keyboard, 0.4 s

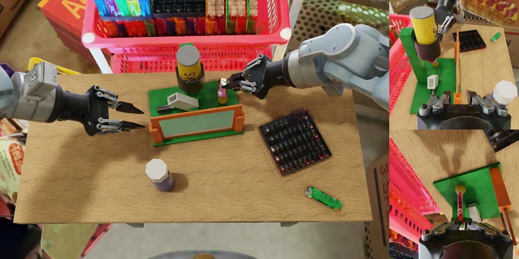R 38 754 378, -70 69 19, -26 1 -97, 9. L -140 695 274, 70 71 10, 14 0 -99, 29. Camera 1364, -4 94 34, 100 4 0

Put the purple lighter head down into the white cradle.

R> r12 x9 L> d1 r5 s3 k2 q1 l3
